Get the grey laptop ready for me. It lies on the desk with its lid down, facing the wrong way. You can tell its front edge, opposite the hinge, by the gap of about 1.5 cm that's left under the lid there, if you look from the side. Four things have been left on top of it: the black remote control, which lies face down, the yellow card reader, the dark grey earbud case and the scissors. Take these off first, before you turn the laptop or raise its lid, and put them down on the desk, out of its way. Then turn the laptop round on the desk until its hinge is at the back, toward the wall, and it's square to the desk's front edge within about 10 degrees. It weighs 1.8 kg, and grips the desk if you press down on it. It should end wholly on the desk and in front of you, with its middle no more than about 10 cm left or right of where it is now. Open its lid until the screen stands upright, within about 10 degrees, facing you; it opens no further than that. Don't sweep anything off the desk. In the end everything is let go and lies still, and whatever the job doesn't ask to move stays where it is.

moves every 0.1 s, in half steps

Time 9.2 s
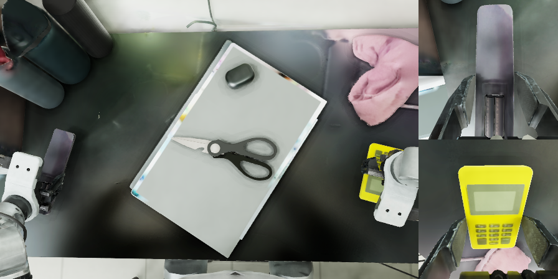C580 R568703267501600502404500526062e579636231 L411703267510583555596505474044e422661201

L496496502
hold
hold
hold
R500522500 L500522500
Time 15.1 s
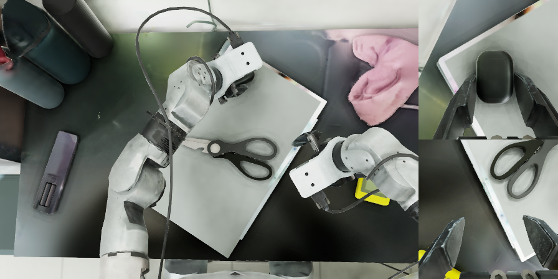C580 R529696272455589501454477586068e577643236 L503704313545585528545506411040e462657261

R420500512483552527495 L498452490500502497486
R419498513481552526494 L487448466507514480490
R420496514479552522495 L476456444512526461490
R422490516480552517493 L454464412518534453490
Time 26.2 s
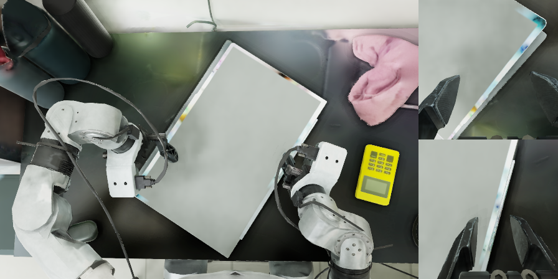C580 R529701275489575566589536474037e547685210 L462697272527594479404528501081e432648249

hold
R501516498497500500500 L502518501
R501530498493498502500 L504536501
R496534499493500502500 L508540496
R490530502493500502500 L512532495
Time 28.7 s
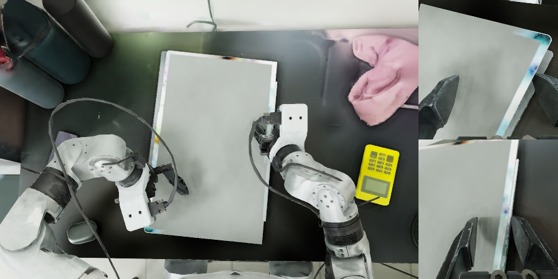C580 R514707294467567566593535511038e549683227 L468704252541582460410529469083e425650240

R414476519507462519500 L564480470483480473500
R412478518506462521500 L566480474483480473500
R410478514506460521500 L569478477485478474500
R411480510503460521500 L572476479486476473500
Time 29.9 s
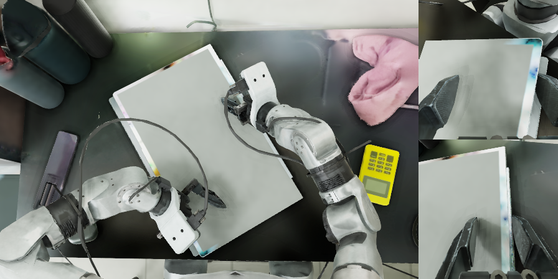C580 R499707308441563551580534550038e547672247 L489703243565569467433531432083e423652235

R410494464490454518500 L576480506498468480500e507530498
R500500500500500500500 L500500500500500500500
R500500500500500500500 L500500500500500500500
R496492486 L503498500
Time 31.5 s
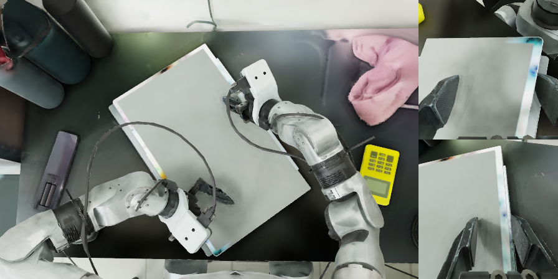C580 R499707308439563547577536552037e548670248 L492703243568568472439531427083e423654235

R505498504493500512500 L491482492503510500500
R507498504494500508500 L487484494502506501500
R502500501 L494490501
R495502496 L502496507
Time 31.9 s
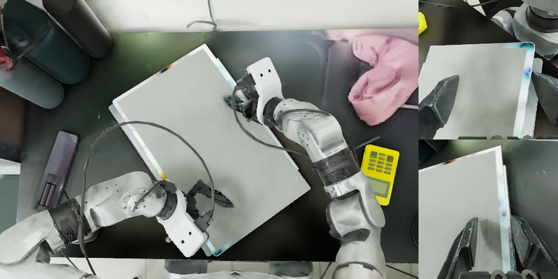C580 R499706308435561545575542551037e548670249 L492700242567568470436533430083e423652234

R488500495500500500500 L506498505
R482498493500498503500 L509496505500498497500
R472496490498494506500 L517492504501498493500
R460494485496490507500 L527488502499498489500
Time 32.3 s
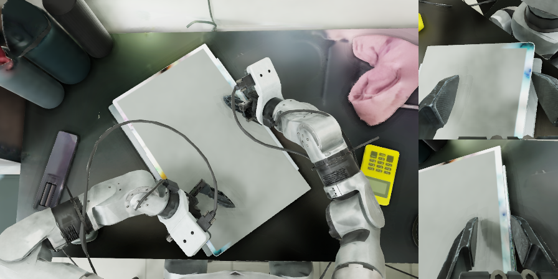C580 R499707308436562546576542551037e548670249 L493700242566569469435531431083e424653235

R449492481495484509500 L536486501497494487500
R435490475495478512500 L543482499497492485500
R426490470494474513500 L550482500497488485500
R423492467494470513500 L551486504497486485500
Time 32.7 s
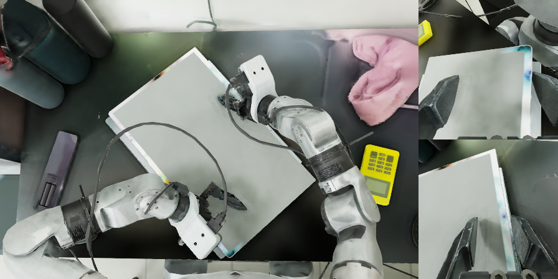C580 R495706308433561542573543553038e545668251 L499699240571563469439533428083e425656237

R426494467494468511500 L554490511497480487500
R433496468494468508500 L551494519501476490500
R439498470495468506500 L548498527501470493500
R445500472496466505500 L547500531502468494500e520534504
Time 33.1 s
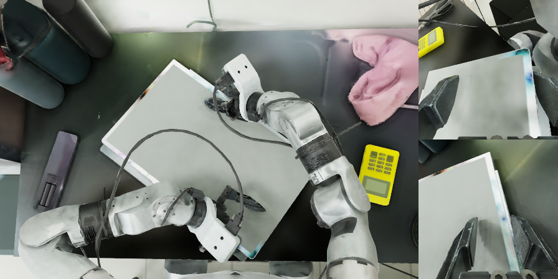C580 R488707307428562531565545562038e541665254 L508698240577558474448533421083e429661239

R455500476497468503500 L542500537504466495500e522534502
R461502478500472503500 L538498542508466496500
R502494517509494495500 L537492559514468496500
R536488553519514487500 L537490578519468495500
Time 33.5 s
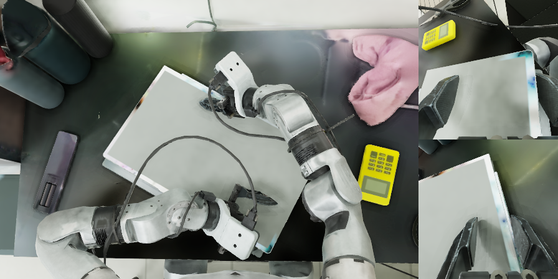C580 R486706307425562525559543568038e538662257 L516698243581556485462532414083e433667240

R544462544515514489500 L544490588518466497500
R545436530510512491500 L544494591516462500500
R580414522495512506500 L543498593512460502500
R609408515482512522500 L540496593510458501500
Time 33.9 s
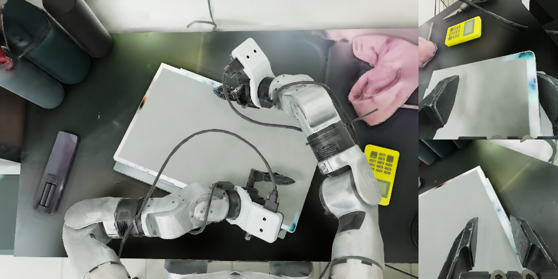C580 R497697310427562529563544564037e545659257 L525698252583556500477536409083e442672244

R640414513478516523500 L536496595512458502500
R644418508481516520500 L532494597510456503500
R649430496485516511500 L528494598510456503500
R655440489486516504500 L522492602510454503500
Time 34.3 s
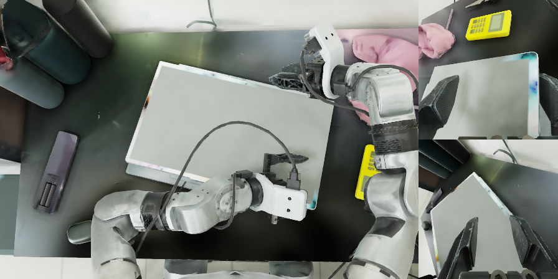C580 R522683310422556528561560552037e559650255 L534698263581556517495535407083e453675247

R658452475491518495500 L518492603511454506500
R662464468492520488500 L515492604512452507500
R659476453497518479500 L510492604511452509500e566500505
R658488441499518473500 L507492604511450509500
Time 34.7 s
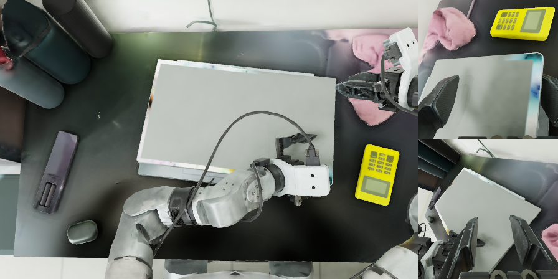C580 R549676302427561532568560542037e570643248 L540698274573560533514534407083e465676248

R630508444500514474500 L499490598511454509500
R597516456504510480500 L492492587512460510500
R556512479506504487500 L487492569511472509500
R533496498508504491500 L484490557512478507500
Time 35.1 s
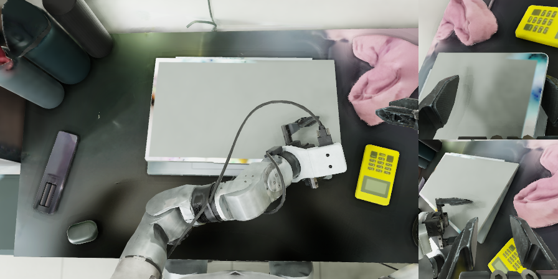C580 R563679294434567533574555539037e576641239 L542699282565562543527534410083e473676248

R519492508508504494500 L497498495495502506500
R520494507506506492500 L506512443476520506500
R520494507506506492500 L490490434484522500500
R523494506505506491500 L473468441497520497500
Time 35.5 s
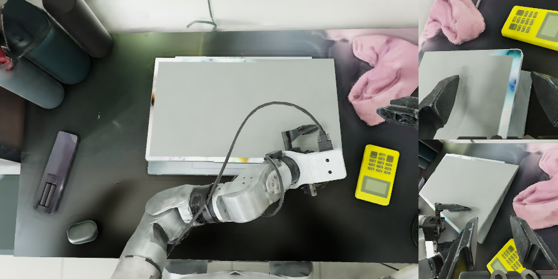C580 R564678294434567535575553540037e576641239 L541698276567565535521528406083e470676248

R517498504502506494500 L437462476533520488500
R513500503 L414470494558526480500
R509500502 L394474490577532486500
R504500501 L402458468583540491500
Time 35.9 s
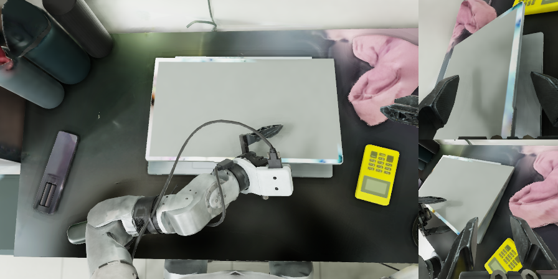C580 R565678295436568537576551539037e576641239 L521695277574548547515556419083e446674243

L402456452586538503500
L401458444585534513500
L407462436585528523500
L413470436584522531500e434416417
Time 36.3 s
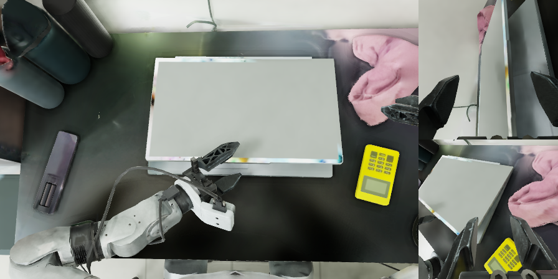C580 R565678295436568537577551538037e576641239 L500689271577530556497590456083e424661230

L441484446568518528500e463446435
L462492461556514523500
L484494482534508515500
L489506491515504513500
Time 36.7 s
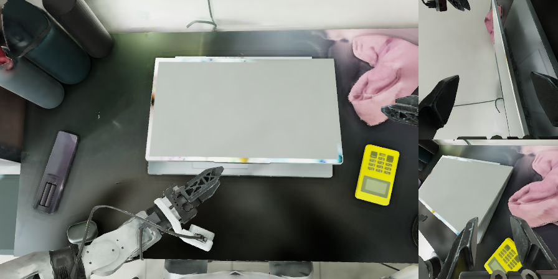C580 R565678295436568537577551538037e576641239 L494686265579520558487598485083e420654222

L494512495504502508500
L495512493499500507500
L493514496496500507500
L494514495496500507500
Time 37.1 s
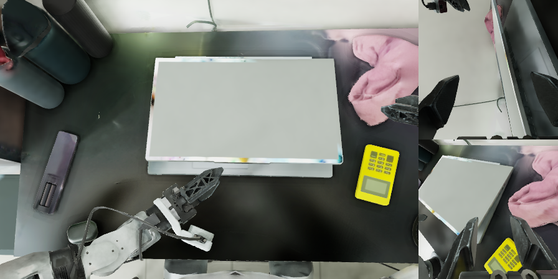C580 R565678295436568537577551538037e576641239 L494686265579520558485598486083e420654222

L497512495496500505500
L497508497
L500504497
hold
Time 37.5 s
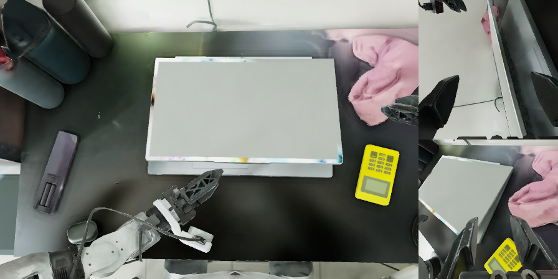C580 R565678295436568537577551538037e576641239 L494687265579522558484598485083e420654222

hold
hold
hold
L498510509500504503500
L499520517500506503500
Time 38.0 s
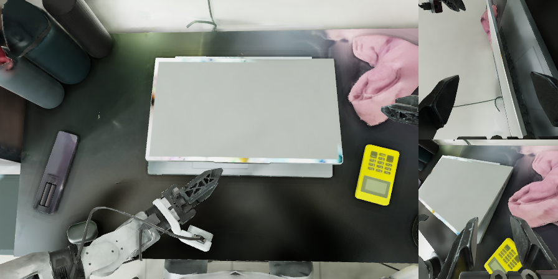C580 R565678295436568537577551538037e576641239 L493688265578522558483597485083e420654222

L498520527
L500510531
L497502534
L498498537
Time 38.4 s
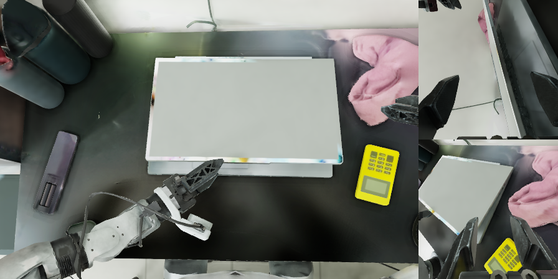C580 R565678295436568537577551538037e576641239 L493690269580523556482597486083e420655224

L497498532
L500496526
L499486523
L499474523
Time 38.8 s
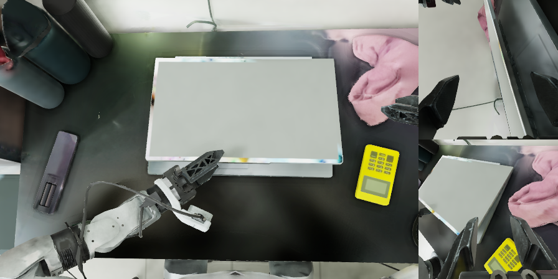C580 R565678295436568537577551538037e576641239 L493690273579524556481597485083e421656226

L496460520504496495500
L497450519506496492500
L495434522510492488500
L495414527517490483500
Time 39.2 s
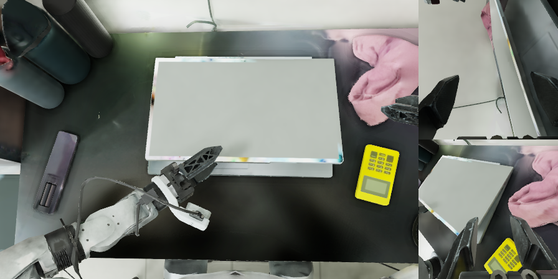C580 R565678295436568537577551538037e576641239 L493686274579524556482597483083e420653226

L495396540524488478500
L496392546526486475500e498494499
L494386557527486473500e501502506
L492384566530484473500
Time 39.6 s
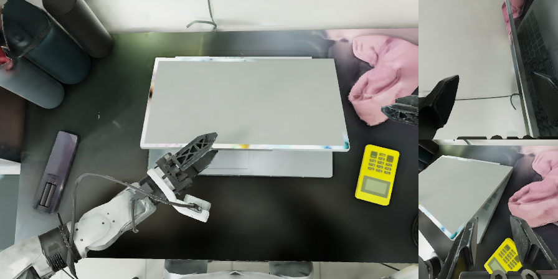C580 R565678295436568537577551538037e576641239 L493673279577512562494599489083e420652226

L490388578529484475500
L488396586529482475500
L485404602527480473500
L480414611526480475500
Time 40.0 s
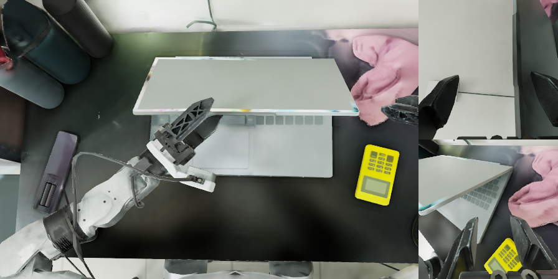C580 R565678295436568537577551538037e576641239 L494659292574493567509600501083e423655232

L477426621525478476500
L475438624523478475500
L474454619521478478500e554530558
L473464608518478481500e553524552
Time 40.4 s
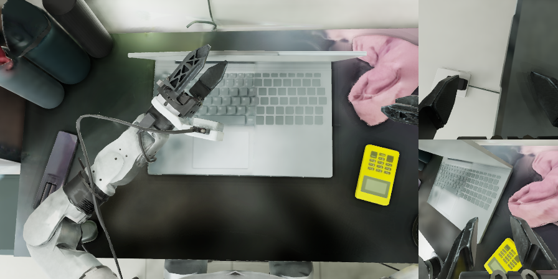C580 R565678295436568537577551538037e576641239 L495652310567476570522597512083e431661243

L471470588517480486500
L469470575515482489500
L471474557510484491500
L472478547509484492500
